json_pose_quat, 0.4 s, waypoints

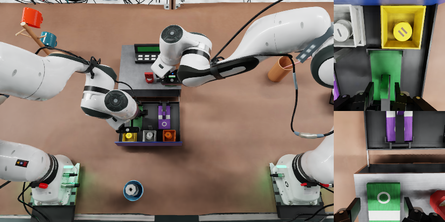R 409 8 122, 9 -1 -100, 0 100 -1, 74. L 247 178 70, 20 -1 -98, 0 100 -1, 38. Camera -99 22 1033, 36 1 -93, 0 -100 -1
{"right": {"position": [0.409, 0.008, 0.122], "rotation": [0.043, 0.000, 0.999, -0.006], "gripper": 0.074}, "left": {"position": [0.247, 0.178, 0.070], "rotation": [0.102, 0.000, 0.995, -0.006], "gripper": 0.038}}

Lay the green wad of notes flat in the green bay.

{"right": {"position": [0.412, 0.009, 0.119], "rotation": [0.051, 0.000, 0.999, -0.002]}, "left": {"position": [0.249, 0.180, 0.069], "rotation": [0.103, 0.000, 0.995, -0.002]}}
